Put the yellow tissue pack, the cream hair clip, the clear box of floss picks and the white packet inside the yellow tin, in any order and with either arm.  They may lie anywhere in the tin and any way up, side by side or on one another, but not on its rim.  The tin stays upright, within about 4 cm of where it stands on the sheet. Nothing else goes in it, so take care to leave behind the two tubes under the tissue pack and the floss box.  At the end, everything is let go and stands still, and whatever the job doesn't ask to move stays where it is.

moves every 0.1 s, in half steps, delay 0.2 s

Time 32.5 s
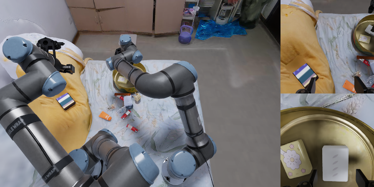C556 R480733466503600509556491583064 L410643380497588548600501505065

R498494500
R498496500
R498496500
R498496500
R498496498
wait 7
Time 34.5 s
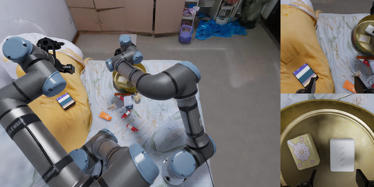C556 R481728454503600508559491580064 L410643380497588548600501505065

R565456267496522501500
R575470268496522501500
R579482283496520499500
R573494314496518499500
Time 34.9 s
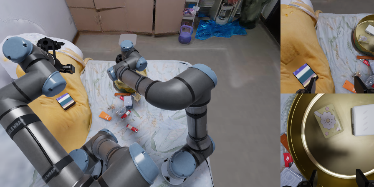C556 R487722430504600507565493575064 L410643380497588548600501505065

R559500359498514500500
R538502408498508500500
R523502447
R512502473
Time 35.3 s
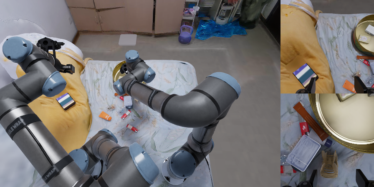C556 R495721409504600505570493571064 L410643380497588548600501505065

R504502488
R501500494
hold
hold
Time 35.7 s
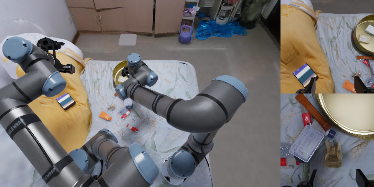C556 R497721406504600505571494570064 L410643380497588548600501505065

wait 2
R500514502
R500526502
R502536502502500500500
R502546502
R502538500
R504540503
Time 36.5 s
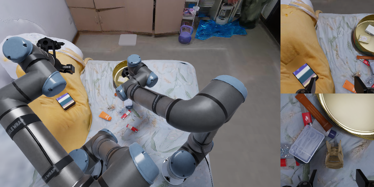C556 R497725405504600505571494570064 L410643380497588548600501505065

R504542503
R504546503
R503548504
R503540504
